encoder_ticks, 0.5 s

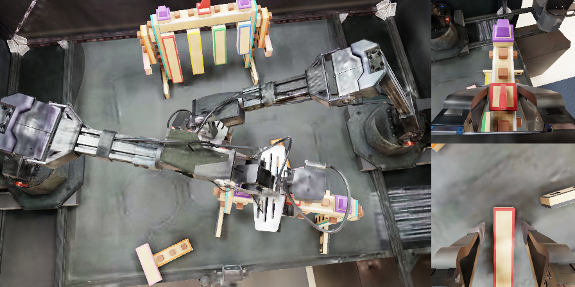R joints -4 36 -11 7 76 25, 3 -13 25, -13 -19 -97, -85 53 1, 51. L joints -15 27 -27 1 46 -2, -182 -138 249, -19 -68 -71, -96 26 0, 31. Camera -273 25 910, 32 -2 -95, -11 -99 -1
2006,2463,1920,2125,2908,2335,51,1873,2355,1743,2057,2576,2028,31

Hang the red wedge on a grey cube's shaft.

2008,2475,1929,2126,2908,2336,39,1874,2366,1756,2058,2585,2029,0
